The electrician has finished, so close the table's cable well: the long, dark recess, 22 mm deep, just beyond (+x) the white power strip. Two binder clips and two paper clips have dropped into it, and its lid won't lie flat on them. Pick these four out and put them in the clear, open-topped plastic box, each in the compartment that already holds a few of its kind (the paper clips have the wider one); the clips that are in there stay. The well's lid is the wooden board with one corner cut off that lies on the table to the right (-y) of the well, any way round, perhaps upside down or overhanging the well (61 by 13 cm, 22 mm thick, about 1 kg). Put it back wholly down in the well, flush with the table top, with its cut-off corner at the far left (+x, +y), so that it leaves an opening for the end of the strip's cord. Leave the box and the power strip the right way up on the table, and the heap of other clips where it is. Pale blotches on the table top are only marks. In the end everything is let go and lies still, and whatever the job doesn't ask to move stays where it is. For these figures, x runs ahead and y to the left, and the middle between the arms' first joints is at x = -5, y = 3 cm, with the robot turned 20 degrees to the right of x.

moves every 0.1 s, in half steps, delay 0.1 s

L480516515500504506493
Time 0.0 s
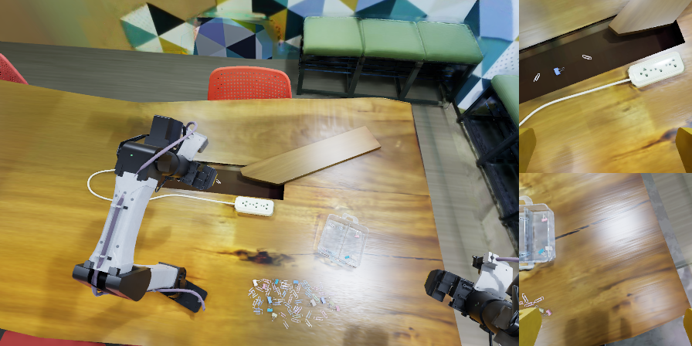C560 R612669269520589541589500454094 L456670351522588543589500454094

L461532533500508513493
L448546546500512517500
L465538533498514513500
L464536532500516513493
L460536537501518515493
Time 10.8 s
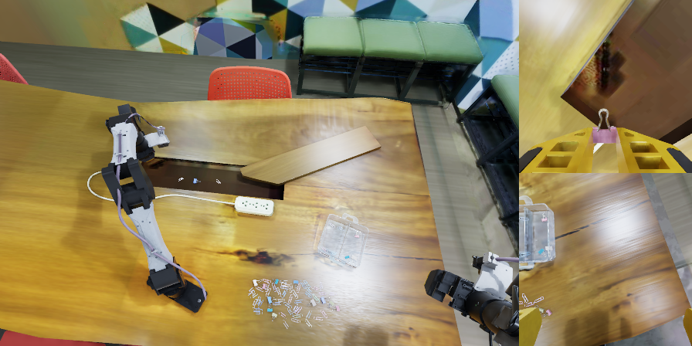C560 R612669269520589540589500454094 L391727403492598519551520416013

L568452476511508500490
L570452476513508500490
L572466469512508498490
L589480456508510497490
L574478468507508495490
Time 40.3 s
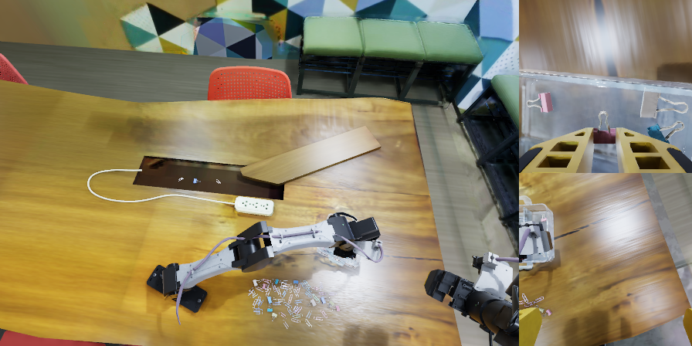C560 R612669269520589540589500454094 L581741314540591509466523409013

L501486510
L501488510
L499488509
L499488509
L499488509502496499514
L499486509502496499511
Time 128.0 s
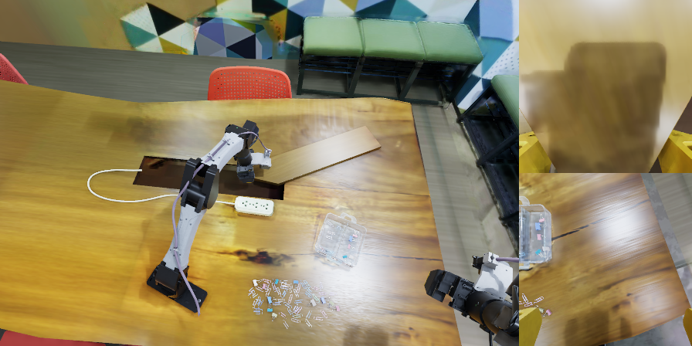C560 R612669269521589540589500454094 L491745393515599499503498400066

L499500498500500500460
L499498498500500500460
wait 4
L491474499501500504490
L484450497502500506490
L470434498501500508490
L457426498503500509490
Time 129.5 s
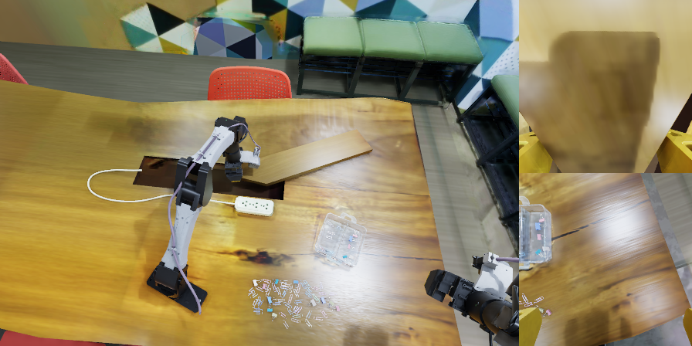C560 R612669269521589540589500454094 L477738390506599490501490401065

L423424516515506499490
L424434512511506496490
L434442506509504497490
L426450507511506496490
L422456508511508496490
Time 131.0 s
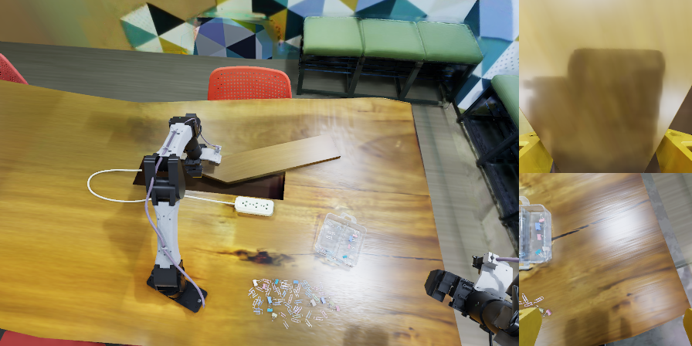C560 R612669269521589540589500454094 L442741396510599493492493401064

L487484511510506492490
L491488510508506493490
L494492508508506493490
L494494508508504493490
L498492505506504494490
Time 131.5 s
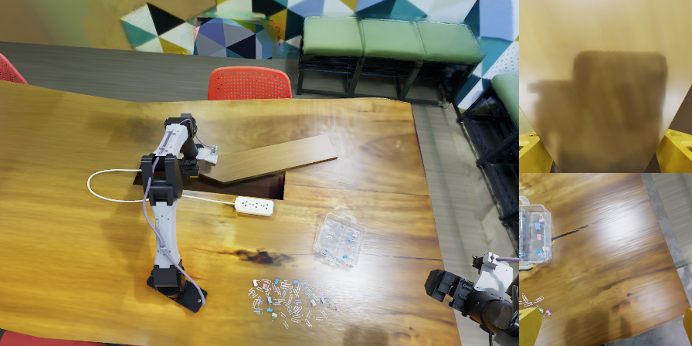C560 R612669269521589540589500454094 L438742398511599495490496401064

L499488503504504494490
L499486504506504494490
L502486506506504494490
L502486506505504496490
L504484505505504496490
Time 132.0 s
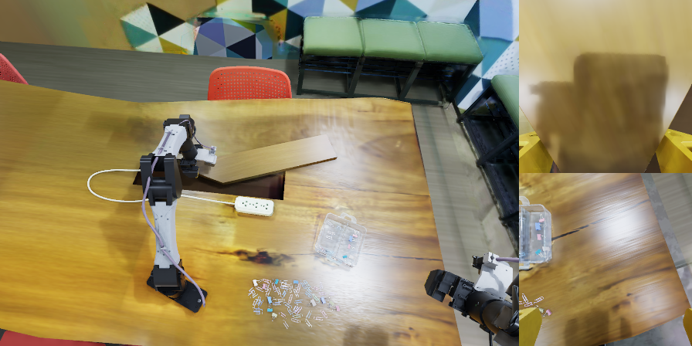C560 R612669269521589540589500454094 L438743398512599495490496401064

L504484505507504495490
L504482505507504495490
L504482505507504495490
L504482505507504495490
L504482505505504496490
L504480505505504496530
L502480506507504495530
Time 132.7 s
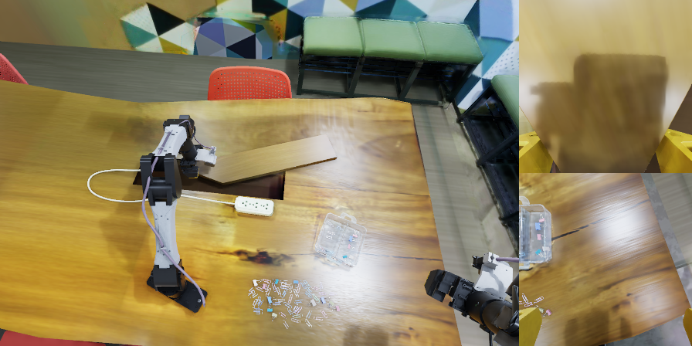C560 R612669269521589540589500454094 L438744398512599495490496401067

L503480508507504495523
L502482506506502498500
L502480506506500500500
L502482506
L502482506
L502482506
L502482506
L502482506
L502482506
L501482504
L501482504
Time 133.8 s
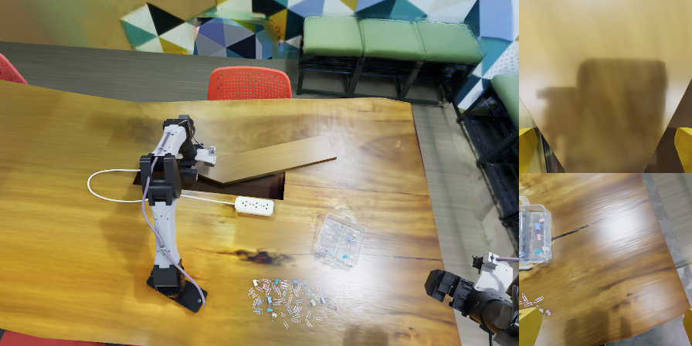C560 R612669269521589540589500454094 L438743398514599495489497401093

L501484502
L500488500
L500490500
L500490500
L500490500
L500490500
L500492500
L499494498
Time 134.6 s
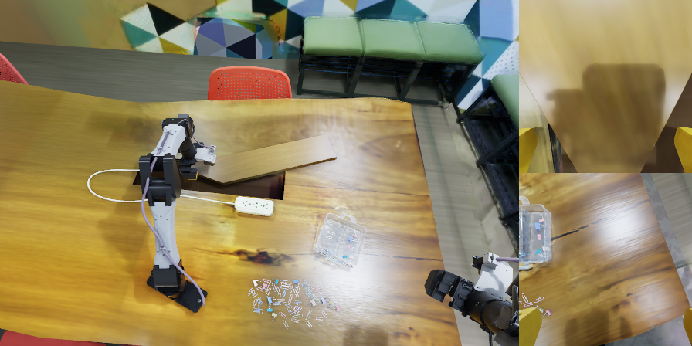C560 R612669269521589540589500454094 L438742399514599497489499401093

hold
hold
L501504497
L501504497
L501504496
L499504496
L499504496
L499502498
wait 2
L499456504510500499500
L501410510521500499500
L523384511535500503500
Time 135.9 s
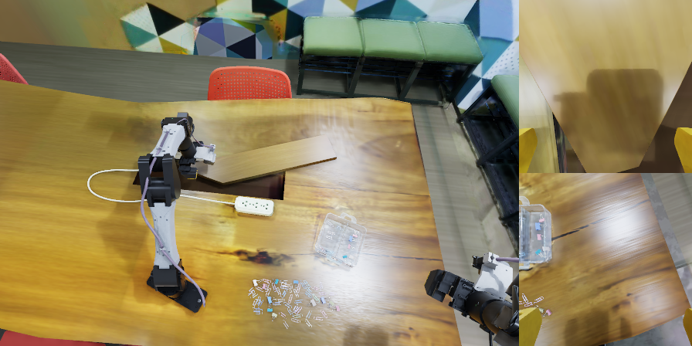C560 R612669269521589540589500454094 L438738399514599500489502401093

L546382509542500506500
L569430497537498508500
L586480487526496508500
L586514478520492508500
L579524479517488507500
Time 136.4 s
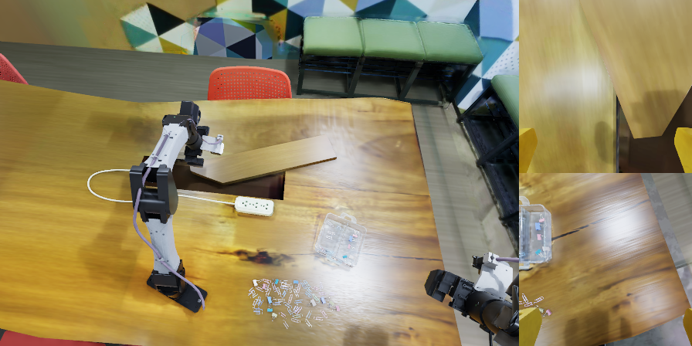C560 R612669269521589540589500454094 L450718403513594532486533407093

L576516482521486505500
L575506484524486502500
L544506487514486504500
L544510487515486499500
L553510494520484497500
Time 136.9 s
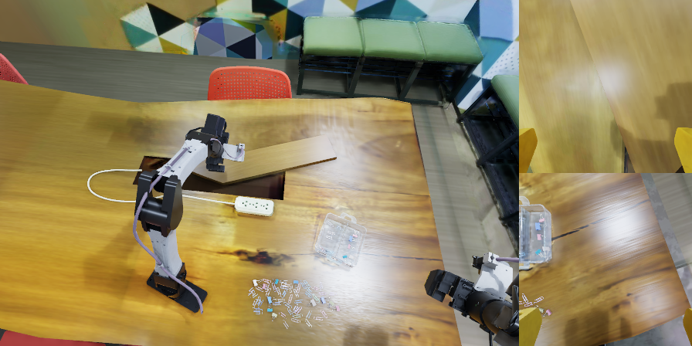C560 R612669269521589540589500454094 L467719401512587548488549414093

L569510486522486497500
L579510483523486492500
L574508487524486490500
L564510488521484488500
L564510488523484486500
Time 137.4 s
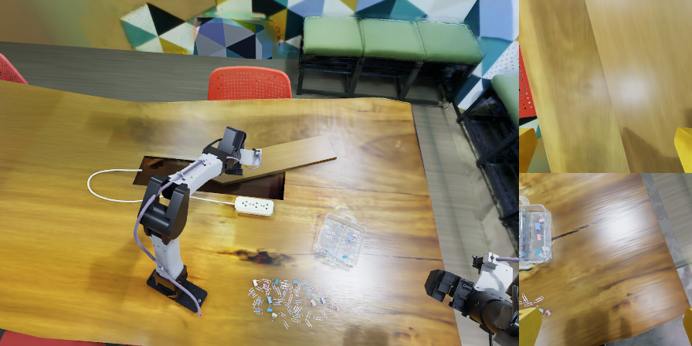C560 R612669269521589540589500454094 L484718400517575564494566425093

L567510487521484482500
L561512485517486483500
L561516487517486481500
L556522491515486482500
L552532490511488483500
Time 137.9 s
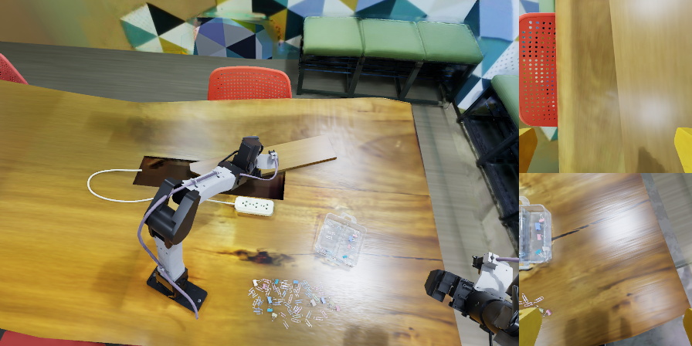C560 R612669269521589540589500454094 L501714399525557578508579439093

L533548491503488490500
L520570491495490498500
L513574493492490501500
L513572495492492501500
L513568493494492502500
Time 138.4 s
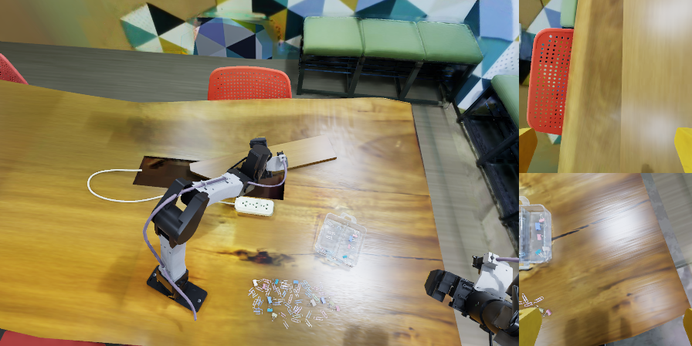C560 R612669269521589540589500454094 L509715398529549582517582445093

L511564494494494502500
L510564492492494503500
L508564493492494503500
L508562493494494502500
L506560494493494505500
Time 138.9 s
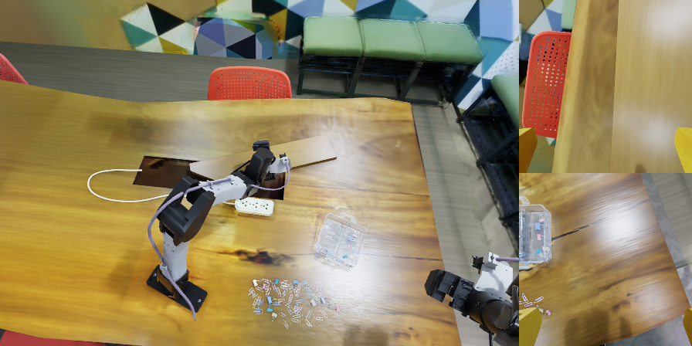C560 R612669269521589540589500454094 L512717398530547583520582446093

L502558493492494507500
L498554494494494506500
L497548497494494506500
L497550497494494506500
L498550494494494506500
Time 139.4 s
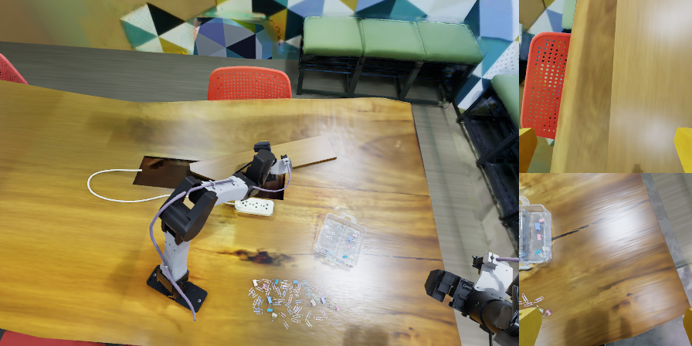C560 R612669269521589540589500454094 L513719398530547583520582447093

L498550494493494505500
L498548494493496505500
L496550495492496507500
L498550494492496507500
L498550494492496507500
L498550494492496507500
L498550494492496507500
L498550494494496506500
L498550494492496507500
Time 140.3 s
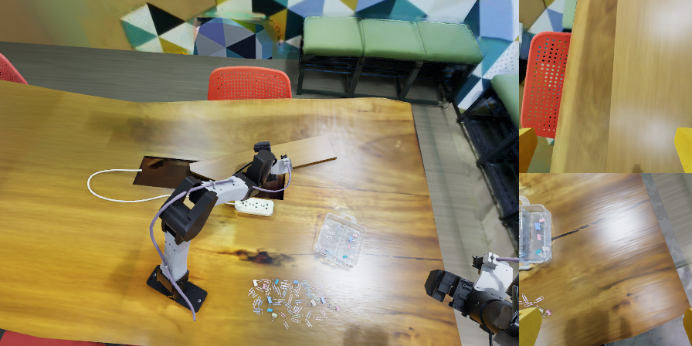C560 R612669269521589540589500454094 L513719398529547583521582446093

L496542495493496505500
L497530497495496504500
L497528497495496504500
L497528497497496503500
L497528497497496503500
L497528497495496504500
L497530497495496504500
L497528497495496504500
L497528497495496504500
L497528497495496504500
L497528497495496504500
L497534497496496506500
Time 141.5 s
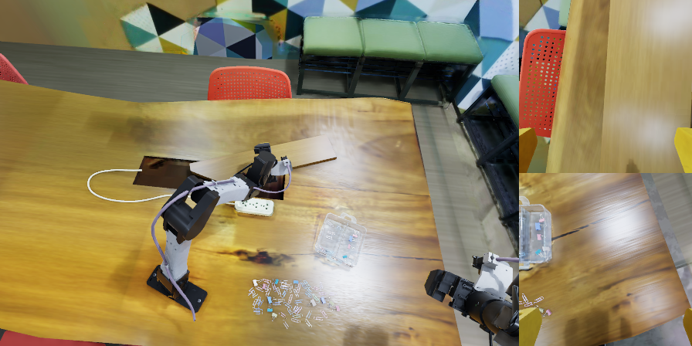C560 R612669269521589540589500454094 L512722398528548583521581445093

L499536496496498506500
L498534494496498506500
L499522496
L499522496
L499526496497500503500
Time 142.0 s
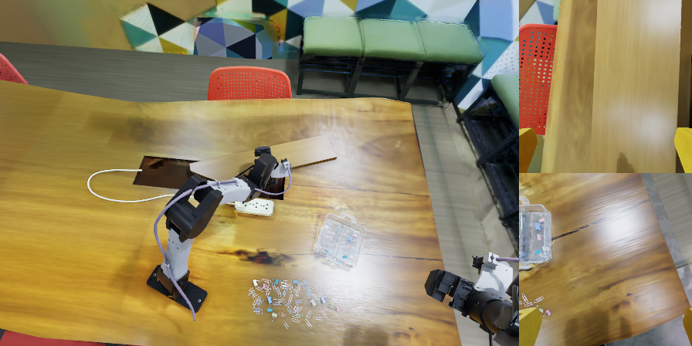C560 R612669269521589540589500454094 L512726397526551582519581444093

L498530494
L498524494497500503500
L498524494
L499524496497498503500
L498528494
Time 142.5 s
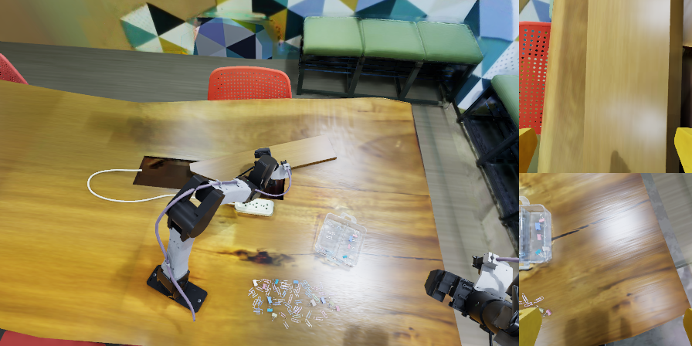C560 R612669269521589540589500454094 L512729397526552581518580443093

L499524496
L499522496497500503500
L499524496
L498528494495500504500
L499524496
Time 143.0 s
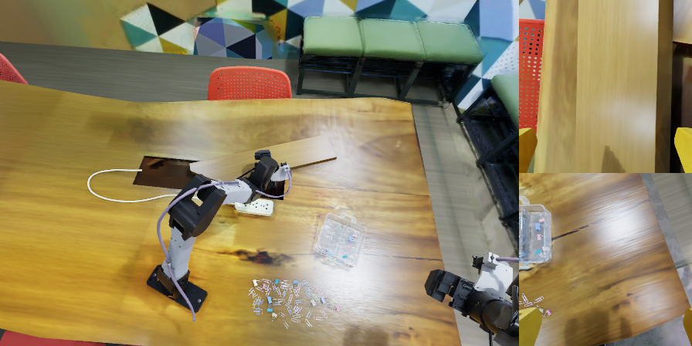C560 R612669269521589540589500454094 L512732396525554581517579442093

L499524496
L498526494497500503500
L498528494495500504500
L498524494
L498524494
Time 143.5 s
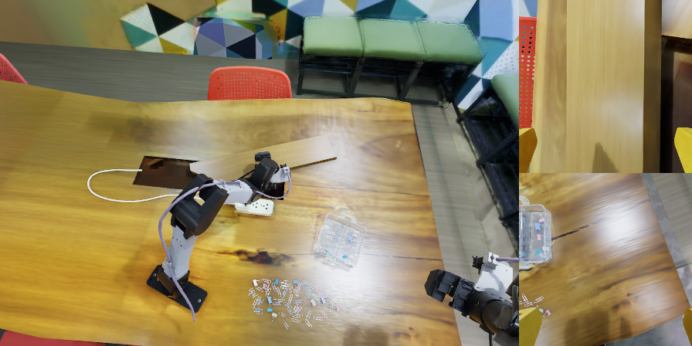C560 R612669269521589540589500454094 L511734396524556580516579440093

L498526494495500504500
L495530493495500504500
L498526494
L498526494497500503500
L497528492495500504500
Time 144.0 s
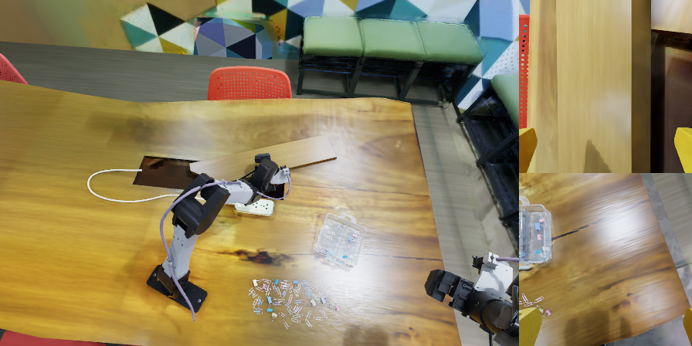C560 R612669269521589540589500454094 L511737396523557579515578439093

L495530493495500504500
L496524495
L495526493
L500500500500500500500
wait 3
L498500513
L495498527
L493498541
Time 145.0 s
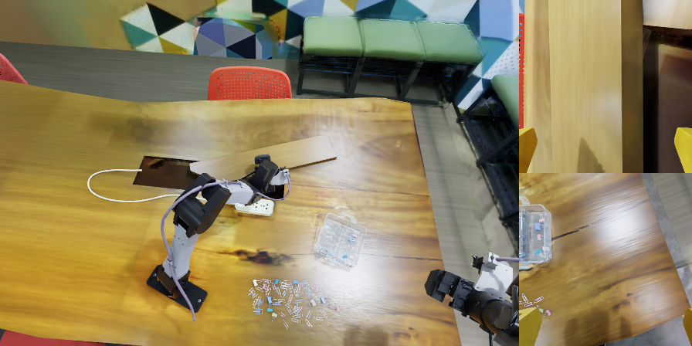C560 R612669269521589540589500454094 L511739395522558578515577438093

L494496549
L491490552502504499500
L494484549504504499500
L501476538506506498500
L506466530507506495500
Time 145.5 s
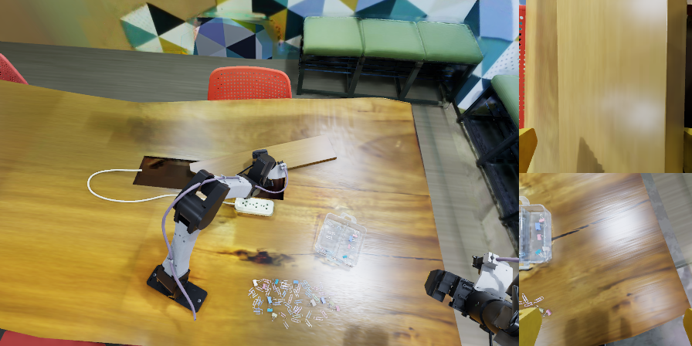C560 R612669269521589540589500454094 L508739402522558578516577438093

L510458524509504495485
L512450521511504494485
L512438521514502493476
L512426521518500490483
L510418522518498490476
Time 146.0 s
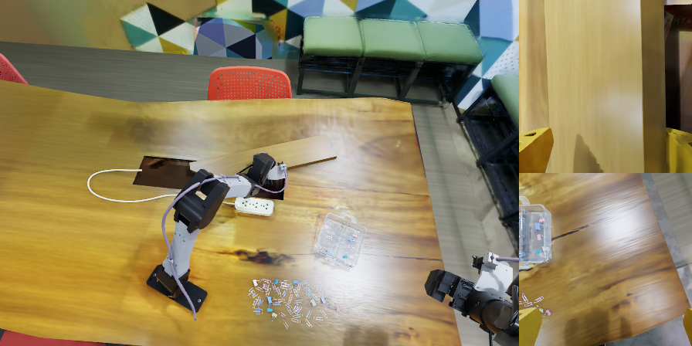C560 R612669269521589540589500454094 L509740401524561576513575435066

L508414518518498492483
L507410519520498491460
L508408516520498491460
L504396524518498490462
L500404525512498492467
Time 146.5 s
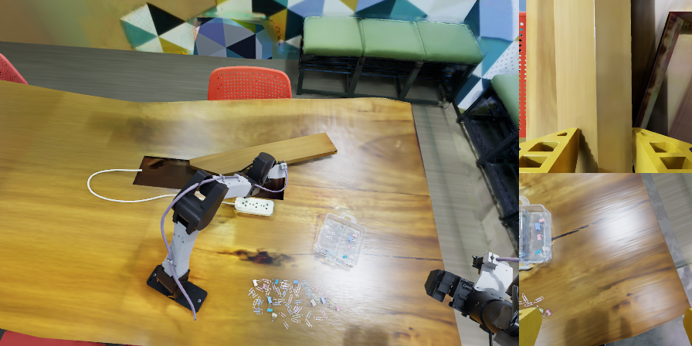C560 R612669269521589540589500454094 L509736401523559578513577438032

L493400522497498486469
L489388517485500482470
L486384513479500478470
L486386513479502476471
L486392515478502474472
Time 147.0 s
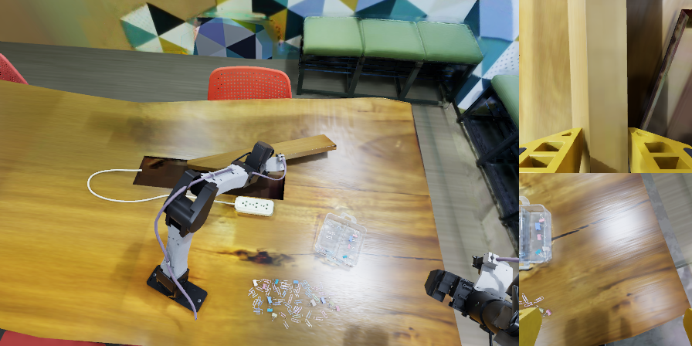C560 R612669269521589540589500454094 L506729401523570568515567427028

L486392515476500473473
L487396517475500471474
L488398519474500469490
L491406522474500469476
L497414527474502469477
